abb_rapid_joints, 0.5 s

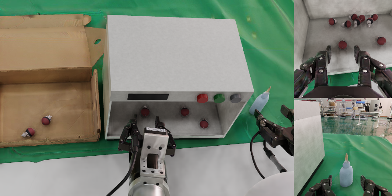R joints 20 13 -81 68 110 -23 -16, 479 -274 64, 88 16 -45, 18 -98 0, 68. L joints -33 -14 149 -78 -116 -44 -3, 451 38 69, 87 -12 -48, -13 -99 1, 43. Camera -3 193 886, 53 -17 -83, -8 -99 14
T_ROB_R: MoveAbsJ [20.3,12.5,-81.4,67.8,109.7,-23.0,-16.0], vmax, fine, tool0;
T_ROB_R: g_MoveTo 67.6;
T_ROB_L: MoveAbsJ [-32.8,-13.9,149.1,-78.1,-116.3,-44.1,-3.3], vmax, fine, tool0;
T_ROB_L: g_MoveTo 43.3;

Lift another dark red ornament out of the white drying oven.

T_ROB_R: g_MoveTo 67.7;
T_ROB_L: MoveAbsJ [-35.0,-12.7,148.9,-73.8,-115.7,-42.3,-5.2], vmax, fine, tool0;
T_ROB_L: g_MoveTo 44.4;
